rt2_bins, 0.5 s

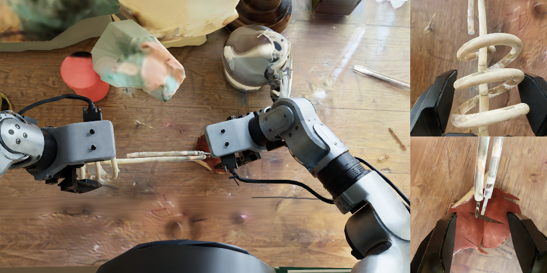R 249 -36 15, -19 58 -79, 95 30 -1, 45. L 202 152 108, -2 -42 -91, -98 -18 11, 55. Camera 129 18 689, 21 -5 -98, 4 -100 6

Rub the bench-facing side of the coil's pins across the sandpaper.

0 128 128 128 128 128 128 117 129 143 128 130 129 126 94
